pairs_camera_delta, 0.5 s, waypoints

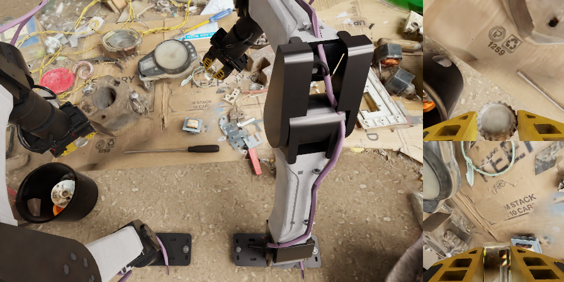R 3 -188 568, -50 31 81, 74 65 20, 20. L -290 -2 468, -7 29 95, 73 -64 25, 31. Camera 573, -2 -39 -92

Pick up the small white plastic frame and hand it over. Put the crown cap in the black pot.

R: position x=-31 y=+5 z=-35 rotation rx=-2.6 ry=-6.4 rz=+8.6 grip=-6 | L: position x=-35 y=+45 z=-31 rotation rx=-2.9 ry=+1.5 rz=-4.0 grip=-6
